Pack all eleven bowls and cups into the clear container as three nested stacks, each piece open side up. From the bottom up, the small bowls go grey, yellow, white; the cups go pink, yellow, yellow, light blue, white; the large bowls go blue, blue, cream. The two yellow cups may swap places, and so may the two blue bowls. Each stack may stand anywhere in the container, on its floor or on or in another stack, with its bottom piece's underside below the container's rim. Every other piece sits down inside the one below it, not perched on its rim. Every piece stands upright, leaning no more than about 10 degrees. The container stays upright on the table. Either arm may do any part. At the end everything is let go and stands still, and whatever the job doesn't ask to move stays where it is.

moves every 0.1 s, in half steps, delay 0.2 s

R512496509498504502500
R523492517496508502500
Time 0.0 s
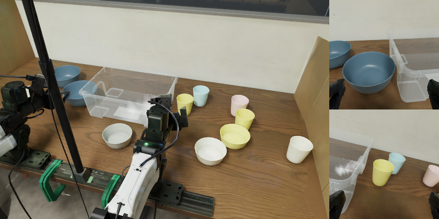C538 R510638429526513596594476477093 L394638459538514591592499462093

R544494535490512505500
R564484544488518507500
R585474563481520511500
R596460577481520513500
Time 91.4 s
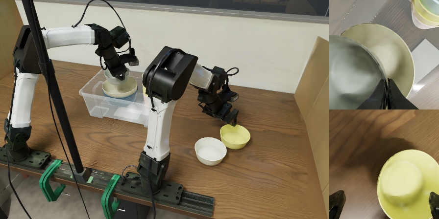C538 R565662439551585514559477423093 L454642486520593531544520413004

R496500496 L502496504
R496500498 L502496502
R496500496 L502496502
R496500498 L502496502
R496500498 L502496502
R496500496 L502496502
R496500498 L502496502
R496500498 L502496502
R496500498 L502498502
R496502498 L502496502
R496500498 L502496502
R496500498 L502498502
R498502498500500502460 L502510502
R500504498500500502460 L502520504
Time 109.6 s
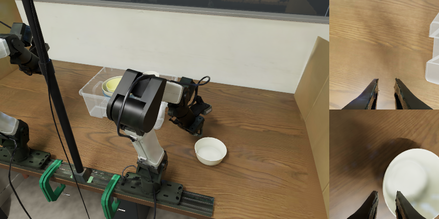C538 R535662419548586517563480425020 L378628475506578562600499491020

R517496483498510494500
R517496485498510494500
R515496485498510494500
R515496485498510494500
R515496485498510494500
R515496485498510494500
R515496485498510494500
R513496487498508494500
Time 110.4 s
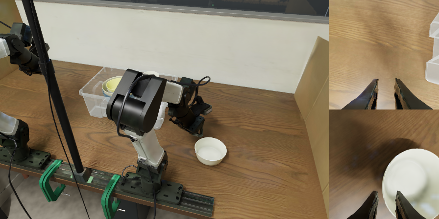C538 R536662419548586516562479425020 L378628475506578562600499491020

R509498490498506496500
R506498494
R504498496
R504498496
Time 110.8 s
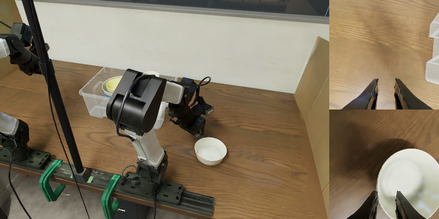C538 R537661418550585514560478423020 L378628475506578562600499491020

R502498496
R502498496
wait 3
R504510500500500498512
R506522504500500498512
R506536508500500500506
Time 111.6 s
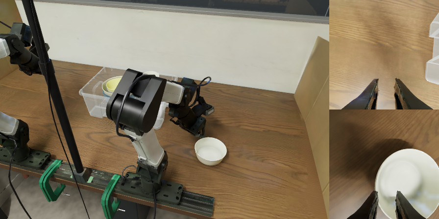C538 R538662417551585514559477422026 L378628475506578562600499491020

R506548508
R506546506
R502542504
R502530504
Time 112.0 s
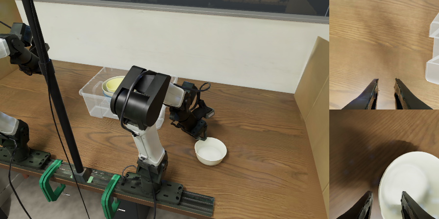C538 R539668419551585514558478422032 L378628475506578562600499491020

R500524504
R500514504
R498508502
R500504502
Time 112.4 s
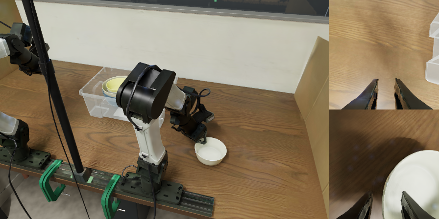C538 R539672420551585513558477422032 L378628475506578562600499491020

R500504502
R500504502
R498504502
R498504502
R500504502
R500504502
R500504504
R498504502
R498504502
R500502502
R500502504
R500502504
R500502504
R500502504
R498502504
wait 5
R500500502500498500468
R500500502500498500468
